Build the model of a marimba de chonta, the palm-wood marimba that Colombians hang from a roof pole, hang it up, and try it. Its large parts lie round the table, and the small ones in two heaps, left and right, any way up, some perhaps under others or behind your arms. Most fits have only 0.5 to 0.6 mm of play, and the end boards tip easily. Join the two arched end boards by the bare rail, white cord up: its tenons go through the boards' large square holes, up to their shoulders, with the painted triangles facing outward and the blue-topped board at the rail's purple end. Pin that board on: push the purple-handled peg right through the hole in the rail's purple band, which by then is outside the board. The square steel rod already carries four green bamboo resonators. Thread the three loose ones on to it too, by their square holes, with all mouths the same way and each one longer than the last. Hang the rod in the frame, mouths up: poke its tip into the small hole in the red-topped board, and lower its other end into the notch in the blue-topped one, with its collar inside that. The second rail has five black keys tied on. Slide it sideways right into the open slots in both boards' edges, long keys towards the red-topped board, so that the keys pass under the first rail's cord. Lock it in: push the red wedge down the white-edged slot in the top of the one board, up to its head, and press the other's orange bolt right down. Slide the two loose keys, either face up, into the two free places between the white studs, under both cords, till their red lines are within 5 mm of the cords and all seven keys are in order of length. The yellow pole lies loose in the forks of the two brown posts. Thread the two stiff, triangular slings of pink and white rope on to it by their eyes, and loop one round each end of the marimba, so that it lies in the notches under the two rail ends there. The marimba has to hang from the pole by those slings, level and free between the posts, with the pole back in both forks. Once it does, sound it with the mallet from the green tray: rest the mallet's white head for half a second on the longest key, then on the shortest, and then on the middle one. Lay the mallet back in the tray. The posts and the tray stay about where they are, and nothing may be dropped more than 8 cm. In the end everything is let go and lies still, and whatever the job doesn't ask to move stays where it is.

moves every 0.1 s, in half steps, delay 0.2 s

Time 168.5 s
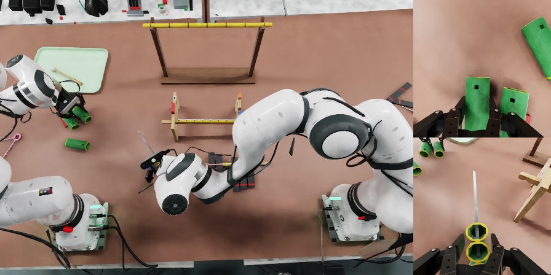C569 R449742317470579553583495555049e571635313 L352758377519598491440504420040e362601312

R505512495479492498500
R502514493479492498500
R504514493482496496500
R502514493487498497500
R501516489491500498500
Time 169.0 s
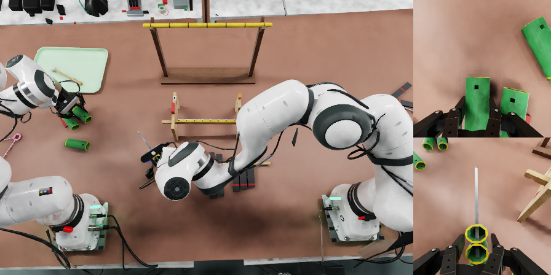C569 R449742317468584544580499560049e574634317 L352758377519598491440504420040e362601312

R501516487492500500500
R501518489492500500500
R502516491494500500500
R501514496494500500500
R501510498
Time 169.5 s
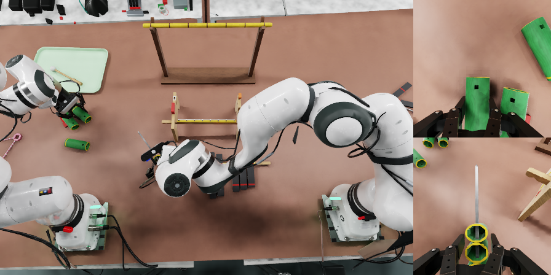C569 R449743317468585542580500560049e575635318 L352758377519598491440504420040e362601312

R499504498
hold
hold
hold
hold
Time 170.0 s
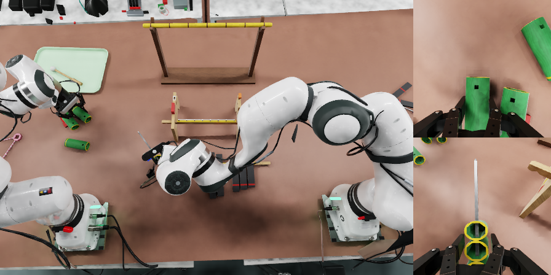C569 R450744316468586540580502560049e575636319 L352758377519598491440504420040e362601312

hold
hold
R499500502502502499460
R499500502502502499460
R499500502502502499460
R499500502502502499460
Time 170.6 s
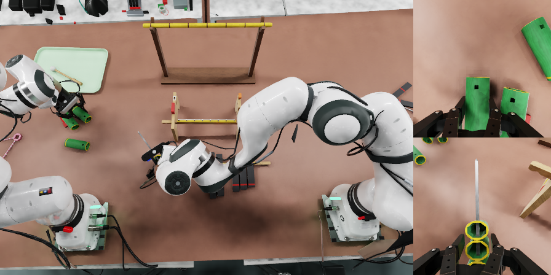C569 R450744316468586540580502560040e575636319 L352758377519598491440504420040e362601312

R499500502502502499460
R499500502502502499460
hold
hold
hold
hold
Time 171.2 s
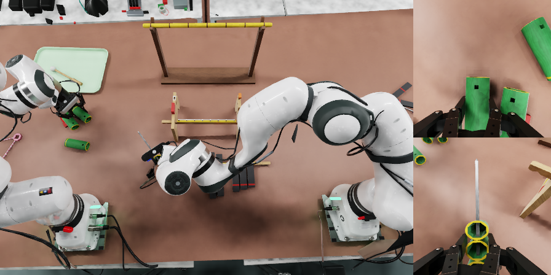C569 R450744316468586540580502560040e575636319 L352758377519598491440504420040e362601312

hold
hold
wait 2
R499470502 L502466501
R501442502 L502430501
R499414502 L516392504497502497490
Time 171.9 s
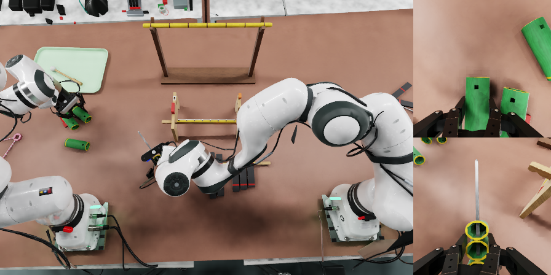C569 R449744316469586541580501559040e575635318 L352758377519598490440504420040e363600310

R499392504 L526366505495502495490
R476382533507496504490 L552354509489504491490
R455384562513494509490 L575356515484504486490
R432398593520496511490 L591364521479506483490
R419412613523496515490 L599372527476506482490
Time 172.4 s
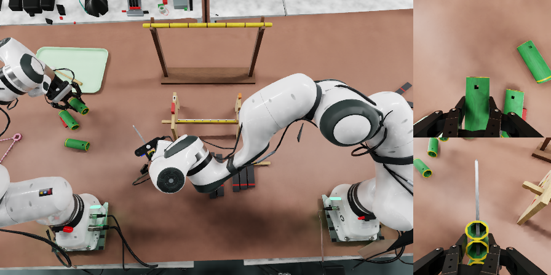C569 R445728320467584543581502558040e576631317 L360735379527595485437506423040e365595302

R425418628528496517490 L603378534474504482490
R431420635533494522490 L606382538476504480490
R462422626533492524490 L607382542475502478490
R488422617532492525490 L606384546475502476490
R524424595530492525490e547440506 L604390548473504476490
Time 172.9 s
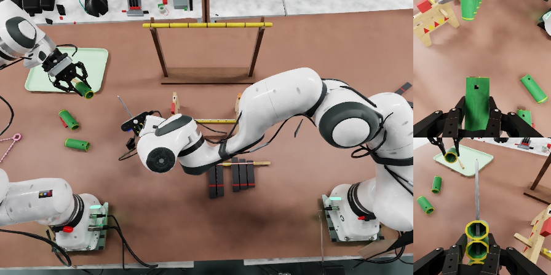C569 R434712343460573556582501558040e577630317 L380709383538587469431504427040e368594299

R554420579529494523490e564416499 L603394553471504477490
R579426553526494520490 L604398557471504477490
R594432535523494517490 L603398559471504477490
R595446520520494513490 L596406557473502478490
R589456513517494510490 L589410555474502480490
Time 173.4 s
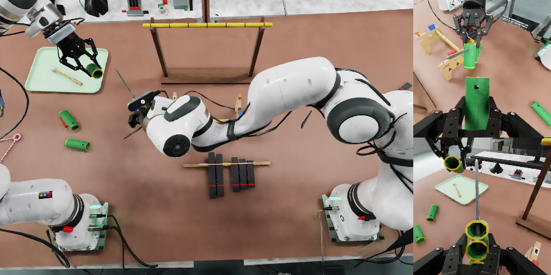C569 R439700360451557565581503558040e582624318 L401684387549573453427505431040e369597307

R567472503512494507490 L578422551477502483490
R546484496509492504490 L571428549479502485490
R528492490507492502490 L562440545482500486490e487560576
R518494491505492503490 L555448543482500488490e488558570
R514494492503492503490 L548470531485498490490
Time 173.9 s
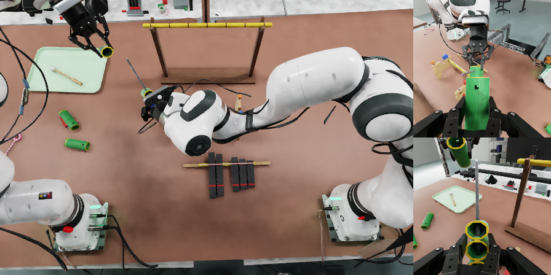C569 R448695363450552569581502558040e590614316 L416666392554560442424506435040e370604318

R513494494503492503490 L539488521485496492490
R514494496503494503490 L529510509488494495490
R512492497 L524524498491492498490
R507494496 L523532492494490500490
R501494496 L525538485494490500490
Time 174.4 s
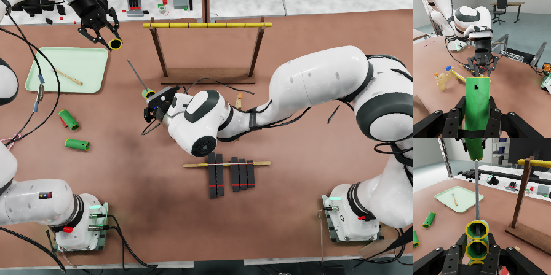C569 R450695362447550568580502561040e591613316 L424663393555555437422506438040e370608323

R497496497 L522532490496490501490
R495500497 L515520494498490501490
R496502499 L508510500501490502490
R496502501 L505504503502490501490
R497504503 L505504505502490501490
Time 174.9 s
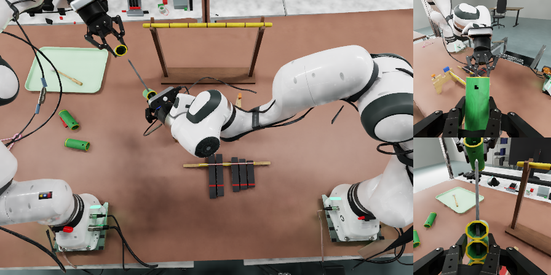C569 R450694361446550568579502561040e592612315 L427668390555552435422504437040e371608323

R497504503 L505506505502490501490
R497504503 L503506503500492500490
R496504501 L500502500498494501490
R496504501
R496504501
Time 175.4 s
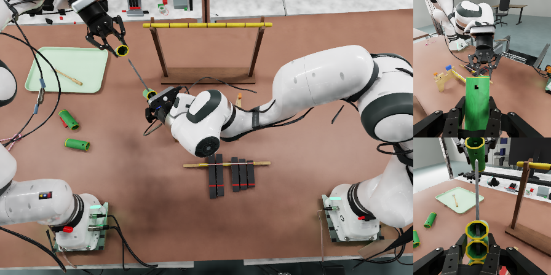C569 R450694361446550568579502561040e592612315 L428668391557554438424505435040e371607322

R496504501
R496502501
R496500501
R497498503
R497498503
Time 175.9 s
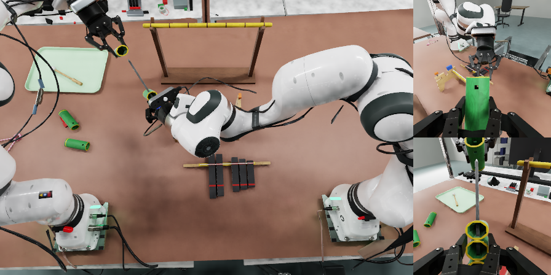C569 R450695361446550568579502561040e592612315 L427668390558553438425504434040e370607321

R497498503
R497498503
hold
hold
hold
hold
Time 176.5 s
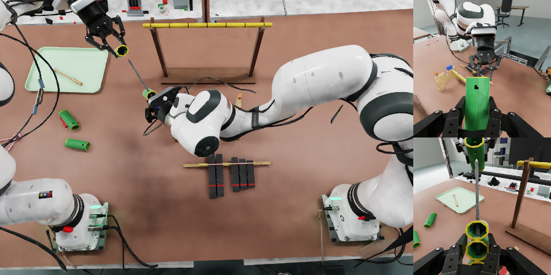C569 R450695362446550568579503561040e592612316 L427668390558553438425504434040e370607321

hold
L502504501
L504508501499502498490
L506512500
L510516497499504496490
L510516497
L508516498
L506514500
L504514501
L504510501
L502508501
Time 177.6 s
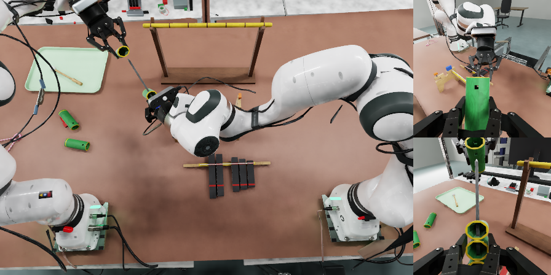C569 R450695362446550568579503561040e592612316 L428669390557552437425504434040e370607322

L502504499
hold
hold
hold
hold
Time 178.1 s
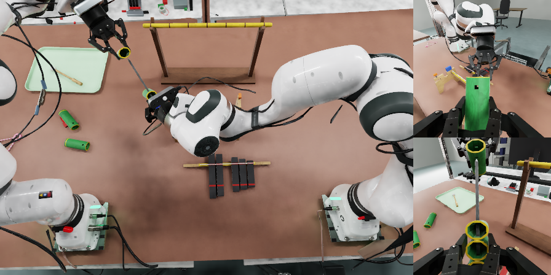C569 R450695362446550568579503561040e592612316 L429670390557552436424505435040e370608322

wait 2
L499500498
L501502496502498499490
L502504493
L504506491
L503506487
L504506484
L504506482
L504506482
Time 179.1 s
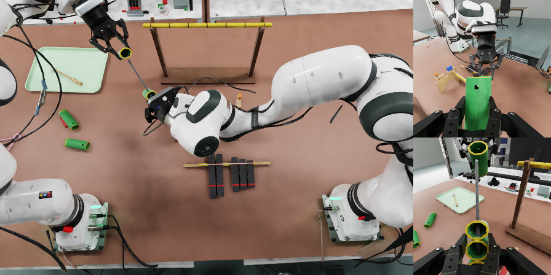C569 R450695362446550568579502561040e592612316 L430672390558551437424506435040e370608322

L504504482
L502504483
L502502483
L502502483
L502502483
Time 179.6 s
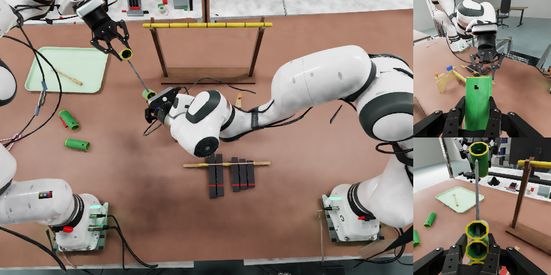C569 R450695361446550568579502561040e592612316 L430672390558552437424506435040e370607322

L502502483
L502502483
R501496504 L502502485
R502496506 L503502487
R502496508 L504502491
R503494510 L502502493
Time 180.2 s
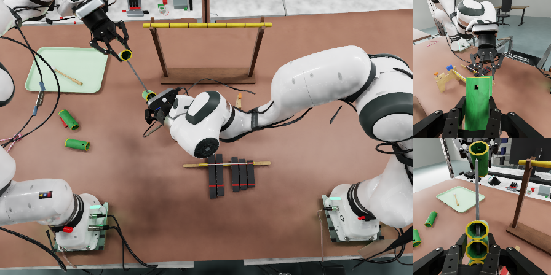C569 R450695360446550568579502561040e591612316 L430672389559552438425506434040e371606320

R503494510 L503504495
R503494510 L501504496
R503494510 L501504496
R500494508 L501504496
R500492508 L499504496
R500492508 L499504496
R500492506 L498504494
R500492506 L498506494
R499494504 L498506494
R499494504 L498506494
R499494504 L498506494
R501494504 L498506494
R501494504 L497506495
R501494504 L497506495
R501494504 L497506495
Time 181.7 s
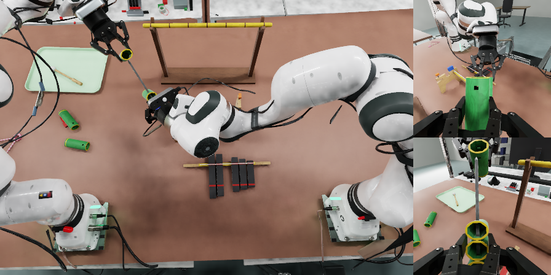C569 R450695361446550568579502561040e592612316 L430671389560552439426507434040e371605319

R501496502 L496506493
R501496502 L496506493
R501496502 L496506493
L496506493
L496506493
L496506493
L496508493
L496508493
L495504495503504505490
L495502495506504509490
L492498494509506512490
L490498492512508515490
R500502494 L488500493513508517490
R500504494 L484502494513508519490
R500506494 L482504496513508519490
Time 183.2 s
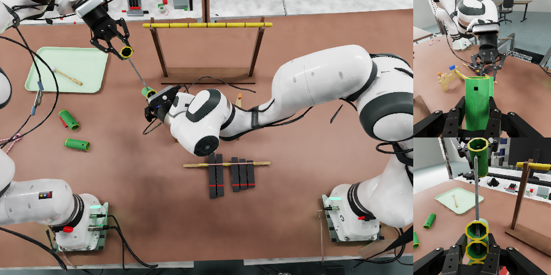C569 R450694362446549568579502561040e592612316 L431669389558557442425509434040e372603317

R500506494 L481504497514506521490
R500506494 L481506497509506518490
R500506494 L481508497506506513490
R500506494 L481508497503504510490
R501506496 L483510498500504508490
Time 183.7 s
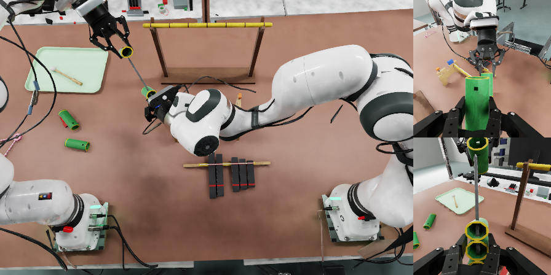C569 R450694362446549568579502561040e592612316 L431668389553564445424509436040e373601314

R501506496 L483510498500504508490
R501506496 L483510498500504508490
R501506496 L484510500500504508490
R501506498 L485506500500502506490
L488502501
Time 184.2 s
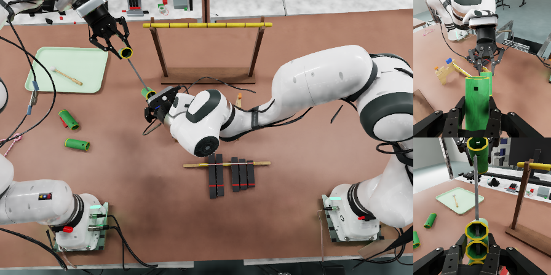C569 R450694361446550568579502561040e592612315 L431669389552566445423507437040e373601313

L492500502
L495498503
L497496503
L499496502
L499496502
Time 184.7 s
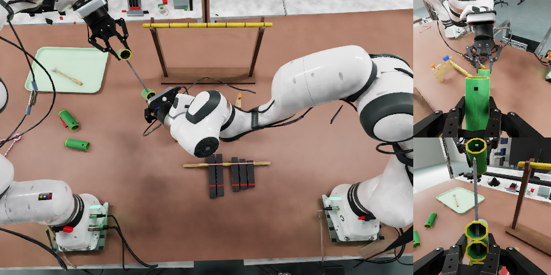C569 R450694361446550568579502561040e592612315 L429670389550567445422506437040e373601313

L501494504
L503494503
L503496505
R497500497 L504496507
R497500495 L504496507
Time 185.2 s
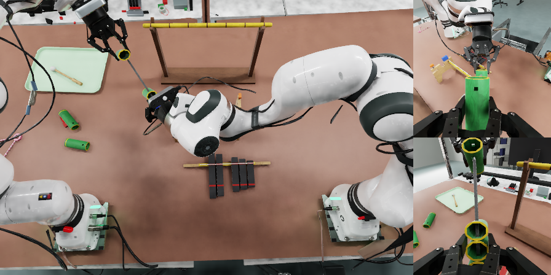C569 R450694362447550568579502561040e592612316 L429669388549567444422505438040e373601313

R497500495 L504496507
R498502492 L503498505
R498502492 L503498505
R498502492 L503500505
R498502492 L503500505
R498504494 L505500505
R499504496 L505500503
R499504496 L503498503
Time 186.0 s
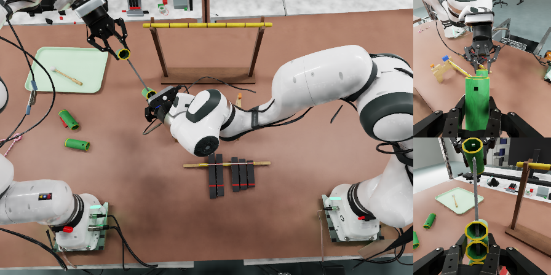C569 R450694362446550568579502561040e592612316 L429669389550567444422506437040e373601313

R499504498
R499504498
R501504498
R501504498
R501504498
R499504498
R499504498 L498494501
L495490503
L496490501497498495490
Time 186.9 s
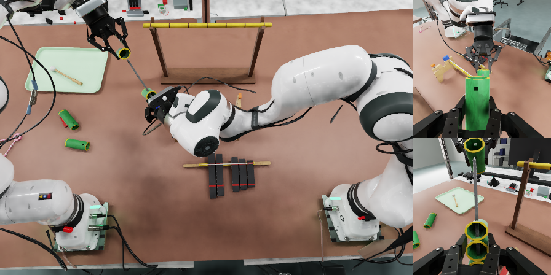C569 R450695362446550568579502561040e592612316 L429669389550567444422506437040e373601314

L498492501494498487490
L499496498494498487490
L499500498495500491490
L501504496
L504504493
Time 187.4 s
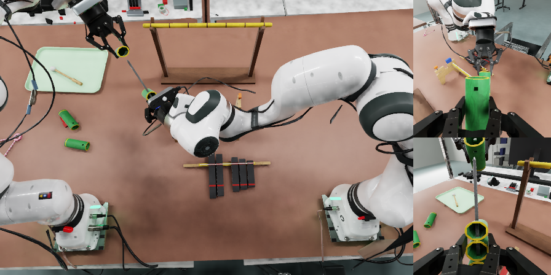C569 R450695362446550568579502561040e592612316 L428668390554563444424507435040e372602314

L506504492
L506506490
L506508490
L507510488
L507512488
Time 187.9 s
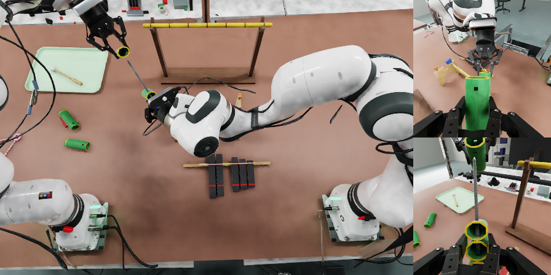C569 R450695362446550568579502561040e592612316 L429668389554562443424507435040e372602315

L507514486
L507516486
L509516487
L508514490
L506512492
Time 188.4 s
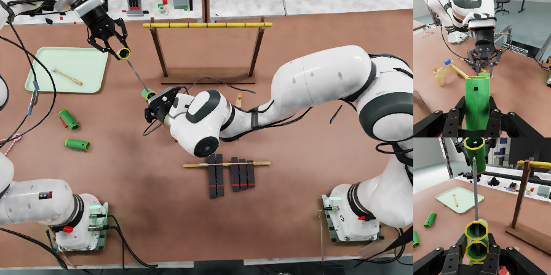C569 R450695362446550568579502561040e592612316 L429669388553562442424506436040e372602315

L504510493505500497490
L505510495505500497490
L504508493
L502504491
R499494502 L500502492
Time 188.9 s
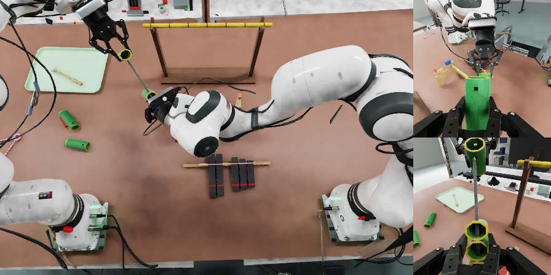C569 R450695361447550568580503561040e592612316 L430671388554561443423508436040e372602315

R499494502 L500500492
R499492502 L500500494
R499492504 L500500494
R500492506 L503500495
R500492506 L503500497
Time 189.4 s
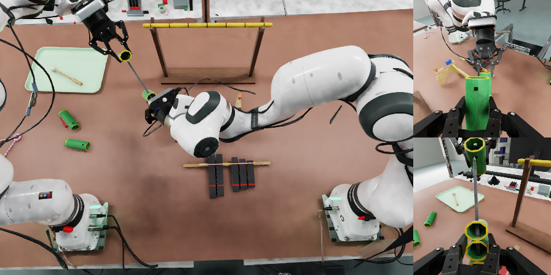C569 R450696361447551568579502561040e591612316 L430671387555562444424509436040e372601313

R500492506 L503500497
R500494506 L503500497
R500494506 L503500497
R500494506 L503500497
R500494506
R500494506
R500492506
R500492506
R500492506 L499496502
R499494504 L496490507
R499494504 L489488507500500500490
R499496502 L486488508499500498490
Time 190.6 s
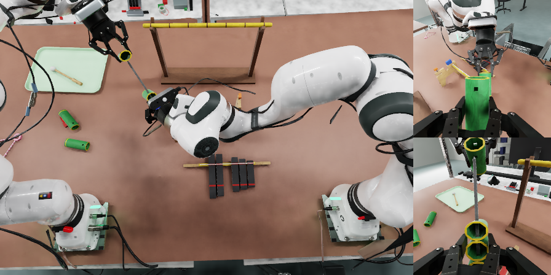C569 R450695361447550568579502561040e592612316 L430670388555562444424509435040e372601313

L485490506
L485494504
R501504496 L488498501
R501504496 L489502499
R501504496 L491504496
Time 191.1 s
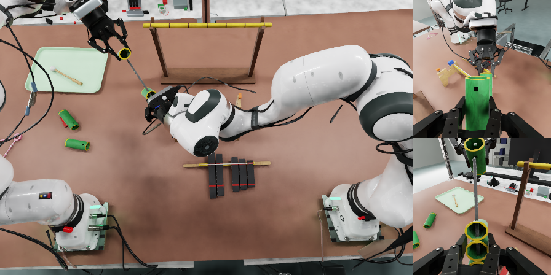C569 R450694362447550568579502561040e592612316 L430669388556562445425511435040e372600313

R501504496 L493506496
R501504496 L494510493
R501504496 L495512491
R501504498 L495514491
L497514490
L500514492
L502514491
L502512491
R499496502 L500512494
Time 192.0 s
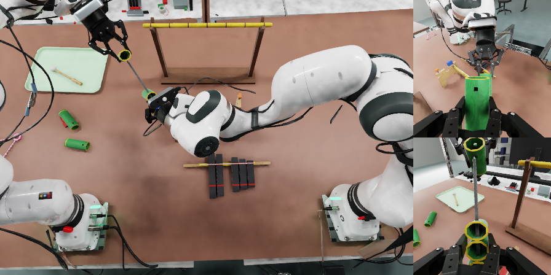C569 R450695361446550568579502561040e592612316 L430670387556561444425510435040e372600313

R499494504 L500510494
R499494504 L500510494
R499494504 L500510494
R499494504 L500510494
R499494504 L500510494
R499494504 L500510494
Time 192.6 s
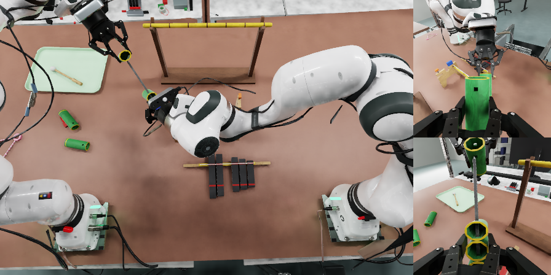C569 R450695361446550568579502561040e592612316 L430671387556561444425510435040e372600313

R499496504 L500510494
R499496504 L500512492
R499496504 L498512492
R499496504 L498512492
R499496504 L498512492
R499496502 L498512492
R499496502 L498512492
L498514492
L498514492
L498514492
L498514492
L498514492
L498514492
L497508497
L496502499
L495496503
L494490508
L489490507501502504490
L485492506500504508490
R501506496 L484496502500504508490
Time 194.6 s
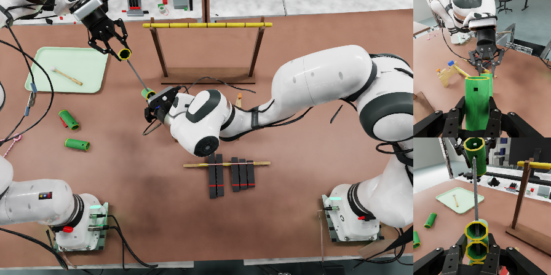C569 R450694362446550568579503561040e592612316 L430669388557562446425512435040e372600312

R502508493 L484498500498504509490
R502510493 L484502500498504509490
R502512493 L484502500498504507490
R502510493 L484502500498504507490
R502510493 L484502500498504507490
R502512493 L485502500498504507490
R504512493 L489502505500502506490
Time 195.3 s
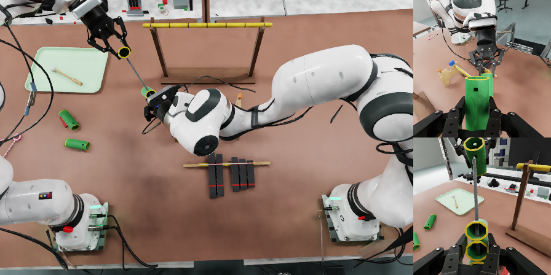C569 R449693362446549569579502561040e592612315 L430668388556562445424511436040e372600312

R504514493 L490500509
R504514493 L491502511
R505514495 L492502510
R505512495 L496500509
R503512495 L498500507
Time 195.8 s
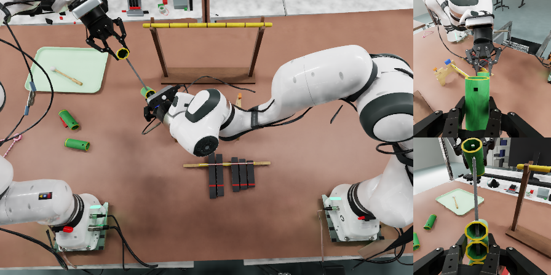C569 R449693362446549569579502561040e592612315 L428668388553564444423509437040e373600312

R503508495 L502498506
R501506496 L503496503
R499504496 L504496501
L504496501
L504496499
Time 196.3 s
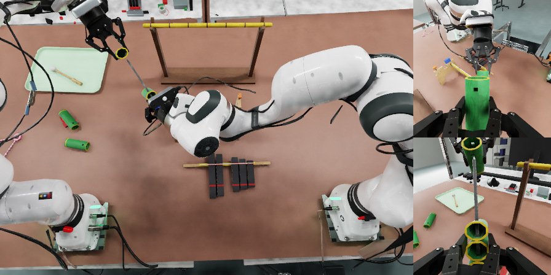C569 R450694362446549568579502561040e592612315 L428669389553564444423509437040e372601313

L504496499
L504498499
L504498499
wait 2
L504500499
L503502497501496498490
L505504497
L505506495504496499490
L505506495
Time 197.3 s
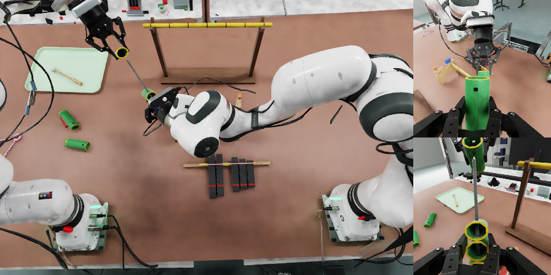C569 R450695361446550568579502561040e592612315 L428669389553564444423509437040e372601313

L505506495504496499490
L505506495
L505504495
L505504495
L502502493
L500500494
L498498494
hold
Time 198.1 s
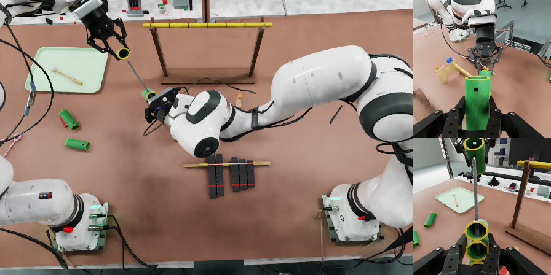C569 R450695361446550568579502561040e592612315 L429670388554564446424509435040e372600312

hold
hold
L499502504
L499502504
L501502504
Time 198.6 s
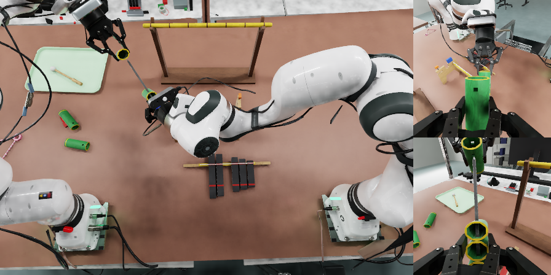C569 R450695361446550568579502561040e592612315 L429669388554565447425510435040e372599311

L501502504
L501502504
L501502504
L501504504
L502504506498500499490
L502504506
L501504504
L501504504
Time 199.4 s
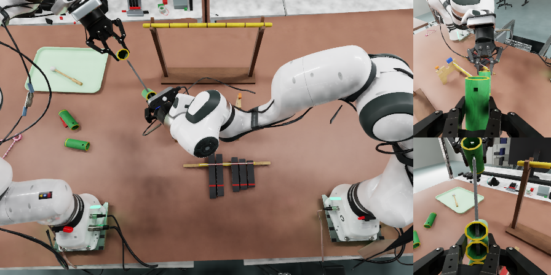C569 R450695361446550568579502561040e592612316 L428669388555564447425510435040e372599311

L502502501
hold
L504500499
L504500499
L503502497
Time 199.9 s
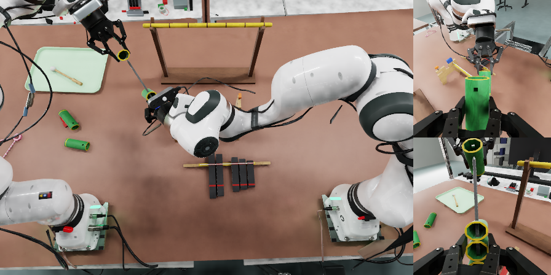C569 R450695361446550568579502561040e592612316 L429671388555564446425510435040e372600312

L505504497
L505504495
L505504495
L505504495
L505504495
L505504495
L505504495
L505502495
L505502495
L503500495
R501496502 L503500495
R501496502 L501500496
R501496502 L501500496
R501496502 L501500496
R501496502 L501500496
R501496502 L501500496
R501496502 L501500496
R501496502 L501500496
R501496502 L501500496
R501496502 L501500496
R501496502
R501496502
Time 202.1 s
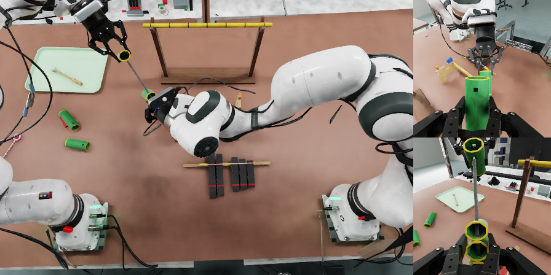C569 R450695361446550568579502561040e591613316 L429671388555564446425510435040e372599311

R501496504
R501496504
R501496504 L499500498
R501496504 L499498498
R501496502 L498496501
R501496502 L496496501
R501496502 L496496501
R501496502 L496496501
R501496502 L498498499
R501496502 L499500498
R501496502 L501502496
R501496502 L501504496
R501496502 L502506493
R501496502 L504506493
R501496502 L504506493
R501496502 L504508493
R501496502 L504508493
R501496502 L504506493
R501496502 L504506493
R501496504 L504506493
R501496504 L502506493
R501496504 L503506495
R501496504 L503504495
R501496504 L503504495
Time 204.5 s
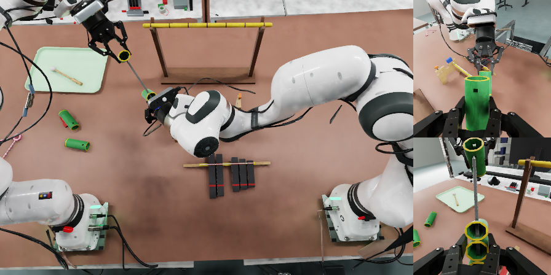C569 R450695361446550568579502561040e592612316 L429671387555564446425510435040e373599311

R501496502 L501504496
L501504496
L500504494
L500504494
L500504494
L500506494
L500506494
L500506494
L499502498
L499498502
L497494503503500503490
L495492505506500507490
L495492505509500510490
R500504500 L495494503510500514490
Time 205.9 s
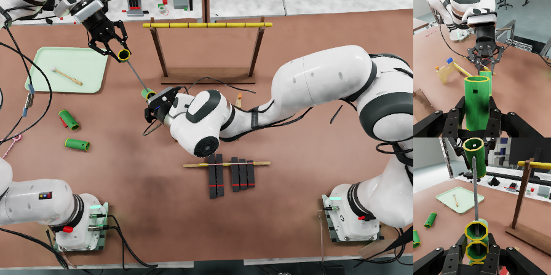C569 R450694362446550568579502561040e592612316 L430670387555565447425511435040e373599310

R499508496 L492498500511500518490
R498512494 L489502499512500522490
R498512494 L489502497512500522490
R498512494 L489502497512498522490
R498512494 L489504497507498519490
